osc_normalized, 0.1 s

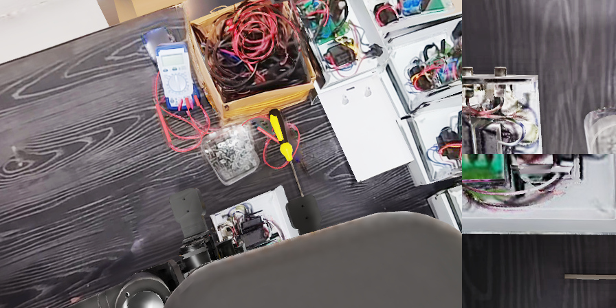R 125 -112 51, 14 -1 -99, 5 -100 1, 8. L 182 41 65, 15 -16 -98, 7 -98 18, 5. Camera 158 30 939, 23 -6 -97, -25 -97 0

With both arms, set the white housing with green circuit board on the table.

[0.000, 0.000, 0.000, 0.000, 0.000, 0.000, 1.00, -0.001, 0.005, -0.004, 0.003, 0.002, 0.001, 1.00]
